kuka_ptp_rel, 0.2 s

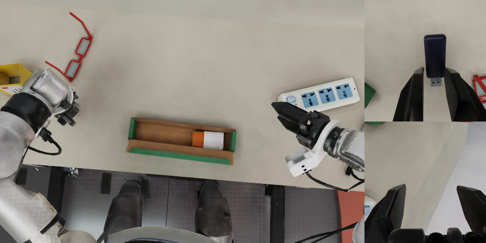R joints -108 -80 131 24 -21 -59 -31, 313 -179 152, 44 74 -51, 19 48 85, 52. L joints -109 66 -125 15 96 -59 34, 275 258 62, -1 0 -100, 57 82 -1, 19. Camera 132 -12 852, 19 3 -98, 14 -99 0

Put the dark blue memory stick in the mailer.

R: GRIP(52.1)
L: PTP_REL {A1 -1.11, A2 -2.65, A3 2.35, A4 -4.32, A5 -3.22, A6 -1.33, A7 -4.54}
L: GRIP(7.3)
